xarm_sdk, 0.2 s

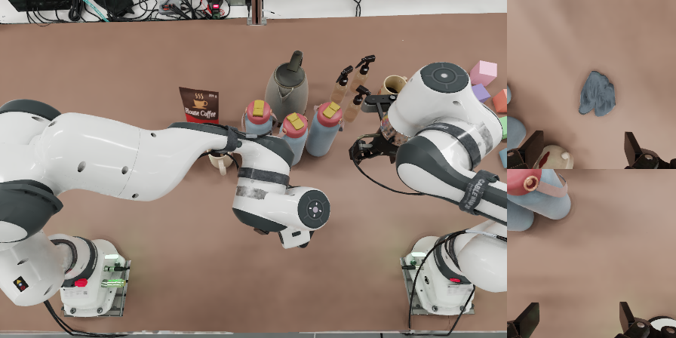R 227 -295 262, 0 0 -100, 3 -100 0, 86. L 135 -10 148, 25 23 -94, -86 50 -11, 85. Camera -89 8 1036, 36 2 -93, -1 -100 -2
right.set_servo_cartesian([226.9, -294.8, 261.6, 179.8, 0.3, 1.9])
right.set_gripper_position(848)
left.set_servo_cartesian([135.0, -9.9, 148.3, -173.4, 18.8, -117.8])
left.set_gripper_position(840)

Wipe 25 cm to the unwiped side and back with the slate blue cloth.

right.set_servo_cartesian([226.9, -294.9, 261.5, 179.8, 0.3, 1.9])
right.set_gripper_position(845)
left.set_servo_cartesian([134.3, -3.3, 164.2, -176.3, 18.9, -119.2])
left.set_gripper_position(845)
